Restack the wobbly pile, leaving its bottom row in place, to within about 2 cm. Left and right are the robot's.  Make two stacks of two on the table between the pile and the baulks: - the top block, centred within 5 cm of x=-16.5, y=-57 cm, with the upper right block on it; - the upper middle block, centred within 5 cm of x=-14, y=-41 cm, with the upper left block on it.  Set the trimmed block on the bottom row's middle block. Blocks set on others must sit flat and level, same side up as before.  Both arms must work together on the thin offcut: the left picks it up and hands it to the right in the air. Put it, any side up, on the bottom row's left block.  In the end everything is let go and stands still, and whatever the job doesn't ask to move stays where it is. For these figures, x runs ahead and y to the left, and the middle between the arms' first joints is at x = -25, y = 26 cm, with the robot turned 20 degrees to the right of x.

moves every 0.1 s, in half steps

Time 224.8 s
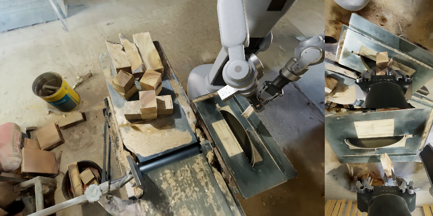C563 R601669338554583514468505594077e548567413 L613690347470592474573505432030e719595397

L509480486495526493490
L509476484494528491490e452388521
L510474481495530487490e441388525
L510470477495530487490
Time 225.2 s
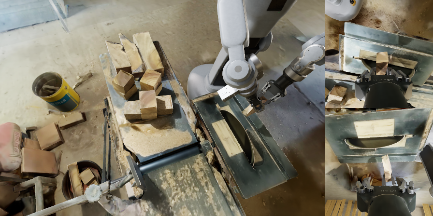C563 R601669338554583514468505594077e548567413 L613686346470593479556499417030e711577401

L510470477496530489490
L508468477496530489490e454446520
L508464477497530488490e450450520
L510466477496522491490
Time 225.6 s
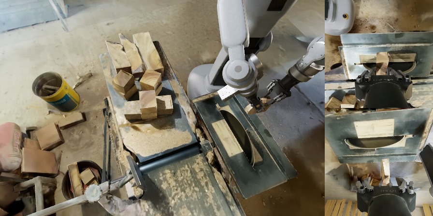C563 R601669338554583514468505594077e548567413 L614680344473595484535494407030e702567404

L512472476496512495490
L506488487499506496490e481480512
L502496493e482484509
L500498496
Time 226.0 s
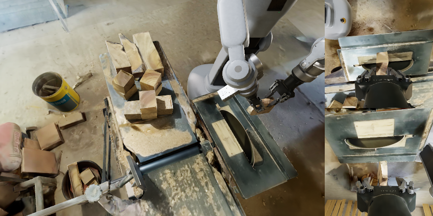C563 R601669338554583514468505594077e548567413 L615678342475595484531493405030e699564406

L501498497
L499496498
L499498498
L499498498
hold
R504506505497504499500
R506510510493510498500
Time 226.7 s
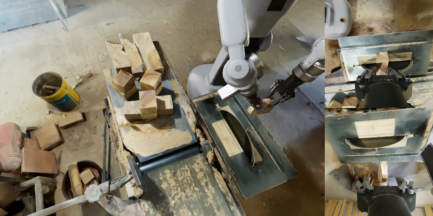C563 R602670338554583511470507595077e548566414 L615678342475595484531492405030e699564406

R510518515495510498500
R514524518497508497500
R522536513e489510500
R524538508e496518489
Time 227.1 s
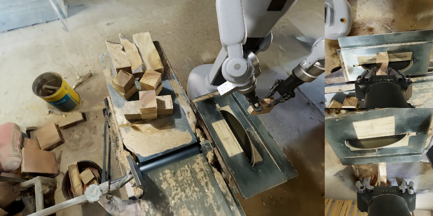C563 R605676339555583506474510596077e546565416 L615678342475595484531492405030e699564406

R521524505
R519522503
R519522499
R520524503
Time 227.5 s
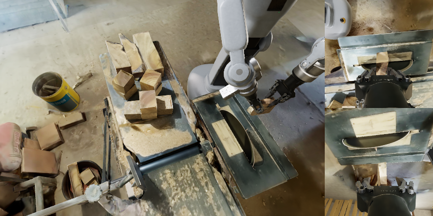C563 R608680340556583507475510596077e547567414 L615678342475595484531492405030e699564406

R512514502
R509510501
R511512500e493512494
R511512500e493514494
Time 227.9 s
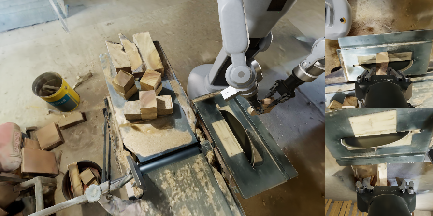C563 R610683340555583507474509596077e547568413 L615678342475595484531492405030e699564406

R511508500
R508510499
R509510501
R512510502
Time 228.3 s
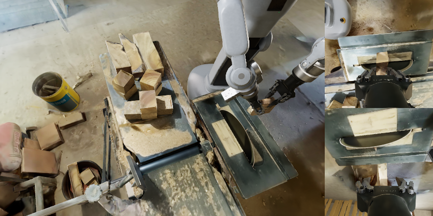C563 R611685340556583507475509596077e547569412 L615678342475595484531492405030e699564406

R508506499500498500460
R504504500500498500460
R502500499500500500460
R502498499500500500464
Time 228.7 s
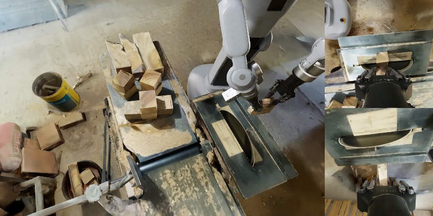C563 R612686340555583507474509596033e547570412 L615677342475595484531492405030e699564406

R502498499500500500476
R503498501499500498484
R503498501499500498484
R503498501500500500484
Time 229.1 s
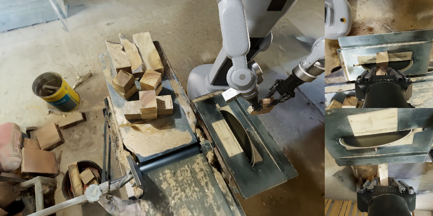C563 R612685340555583507474509596029e547570412 L615677342475595484531492405030e699564406

hold
hold
hold
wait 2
L502500499500500500537
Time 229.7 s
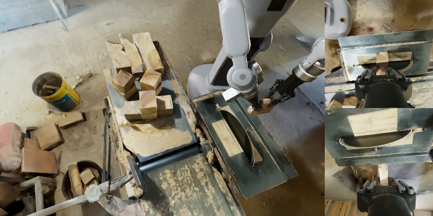C563 R612685340555583507474509596029e547570412 L615677342475595484531492405033e699564406

L502500499500500500537
L501500502501500502529
R500498496 L499500503501500502511e485484510
L505486507e483472517
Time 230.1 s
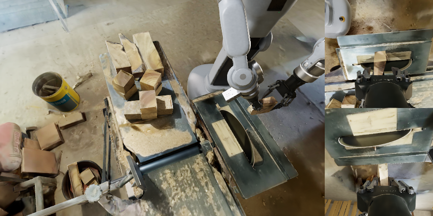C563 R612685341555583507474509596029e547570412 L615677341474595483531492405066e698562407

L509472512
R486500497 L511456511
R471500497499502498490 L514448514
R446502500502516499490 L527450515
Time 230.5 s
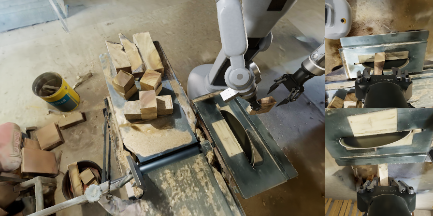C563 R609685340556583506476509597029e545569413 L618667342474595483531491405066e699556412

R431504506503526501490 L539460517e517462536
R430504513503530501490 L556476521e524464538
R432504518503532501490 L566486519
R432506523503532501490e446486554 L569494522
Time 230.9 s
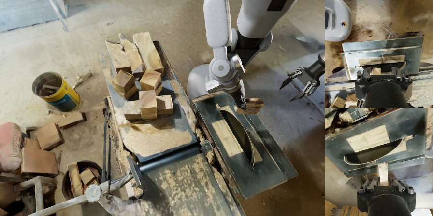C563 R595686342555583495497508600029e537566422 L630661344474595483531491405066e706550419

R432506525502532499490e447488555 L567496523
R433506526502532499490 L567496523e528478534
R433506526503530501490 L566496521e523476536
R435506526503530501490 L557496518
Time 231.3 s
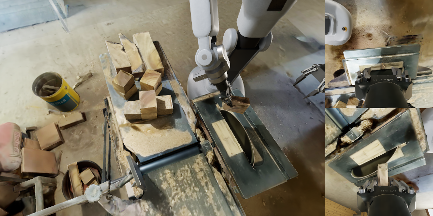C563 R581687346552584483520507598029e528564432 L643660347474595483531491405066e712546425

R434506524502532499490 L543496517
R432506525502532499490 L520500513
R432508525502532499490 L504502509e488490509
R434508524502532499490 L497504510e481490505
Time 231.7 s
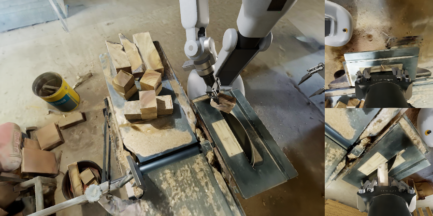C563 R567688350547584472542506591029e521562443 L647659348474595483531491405066e714544428

R435508526503530501490 L501502508
R434508524503530501490 L501502508
R433508522502532499490 L498502507
R433510522502532499490 L498504507
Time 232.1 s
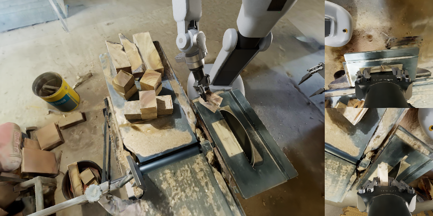C563 R553689354539584464561506579029e517562452 L647659348474595483531491405066e713544428

R434510524502530499490 L498504507
R434510524503530501490 L498504507
R433512522503530501490 L498504507e488494503
R435512521502530499490 L498504507e488494503
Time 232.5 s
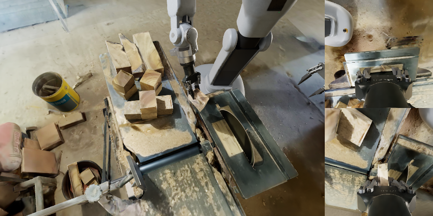C563 R539691358530585457577505564029e514562460 L647659348474595483531492405066e712543429

R433514522502530499490 L500502504
R433514522503530501490 L500500504
R435514519503532501490 L498500505
R435516519503532501490 L500500504
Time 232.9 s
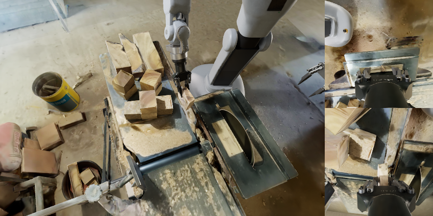C563 R525693361519586452589505544029e513562465 L647659348474595483531492405066e712543429

R435518519503530501490 L500502504
R435520519502530499490 L500502504
R436522519502532499490 L500502504
R459516512501520502490 L500502504
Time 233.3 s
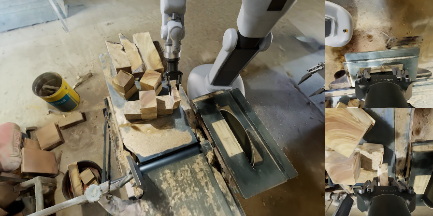C563 R512697365509586450597504525029e511564467 L647659348474595483531492405066e712543429

R469516510501516502490 L500502504
R467518509502520499490 L499500503
R469520510502516499490
R477522507501514502490
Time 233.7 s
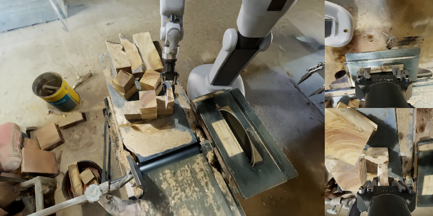C563 R506700366502586450599505513029e510566467 L647659349474595484531492405066e712543429

R483524507501514502490
R495522504502508499490
R499518503
R498514501
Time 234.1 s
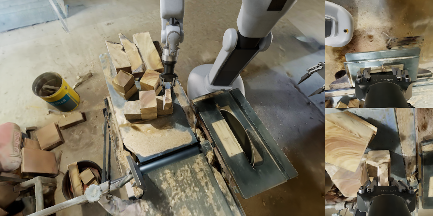C563 R505704367500587450600505508029e509568466 L647659349474595484531492405066e712543429

R498514501
R497510499
R498512501
R497512499
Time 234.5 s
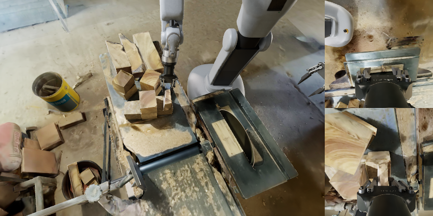C563 R505705366500587450600505508029e508570466 L647659349474595484531492405066e712543429

R498512501
R499508503
R500508504
R498506505
R498506505
R500506504
R498506505
R498506505
R498506505
R498506505
R498506505
R500506504
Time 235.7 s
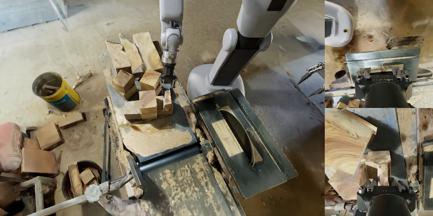C563 R505706366500586450600505508029e508570465 L647659349474595484531492405066e712543429

R500506504502502499530
R500504504502502499530
R501502502500500500524
R500500500500500500508
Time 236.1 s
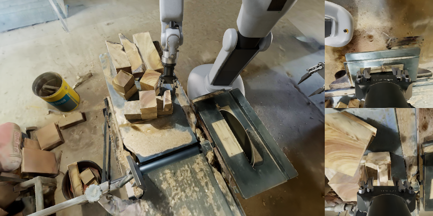C563 R505707366500587450600505507057e508570465 L647659349474595484531492405066e712543429

R500484504
R501470508
R501452513
R502444516
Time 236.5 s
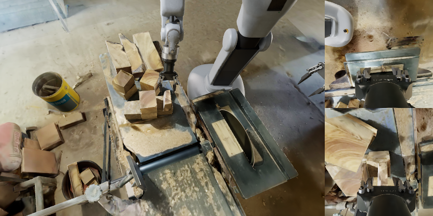C563 R505700368500587450600504507058e511565468 L647659349474595484531492405066e712543429

R501440514
R501442513
R501432514
R500420517
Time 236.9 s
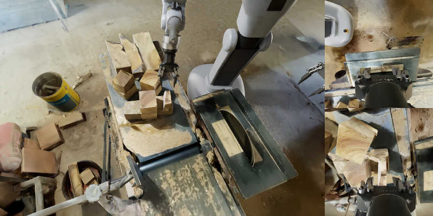C563 R505687372500587451600504507058e517556474 L647659349474595484531492405066e712543429

R501432513
R499452509
R501480508
R499492503
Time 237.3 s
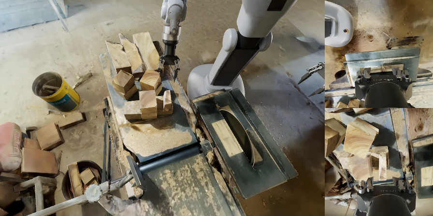C563 R505679373500587450600505507058e522550478 L647659349474595484531492405066e712543429

hold
hold
hold
hold
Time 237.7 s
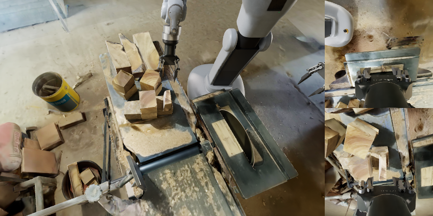C563 R505679373500587450600505507058e522550478 L647659349474595484531492405066e712543429

hold
hold
hold
hold
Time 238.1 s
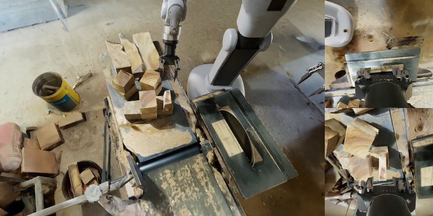C563 R505679373500587450600505507058e522550478 L647659349474595484531492405066e712543429

hold
hold
hold
hold
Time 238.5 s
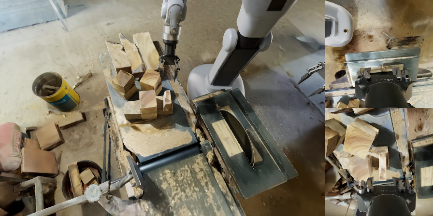C563 R505679373500587450600505507058e522550478 L647659349474595484531492405066e712543429

done
